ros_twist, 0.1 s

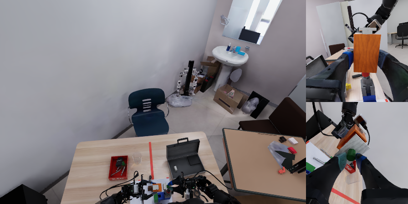R 166 -80 272, -2 100 -1, 57 2 82, 15. L 165 0 265, -6 -93 37, -99 0 -17, 38. Camera -103 26 1256, 70 -5 -71, -8 -100 -1

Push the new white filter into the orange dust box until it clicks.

right_twist: {linear: {x: -0.004, y: 0.010, z: 0.003}, angular: {x: 0.04, y: -0.01, z: 0.01}}
right_gripper: {position: 0.000}
left_twist: {linear: {x: 0.000, y: 0.000, z: 0.000}, angular: {x: 0.00, y: 0.00, z: 0.00}}
left_gripper: {position: 0.020}
